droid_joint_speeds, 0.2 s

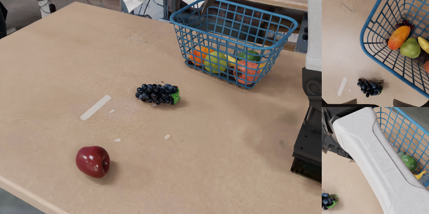R joints -23 108 100 -61 0 45, 386 -134 254, 32 -14 -94, -89 -39 -24, 66. Camera 20 642 605, 40 -67 -63, -86 -50 -1

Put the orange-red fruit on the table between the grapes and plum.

[-0.16, 0.17, 0.18, -0.03, 0.13, 0.06, 0.09]
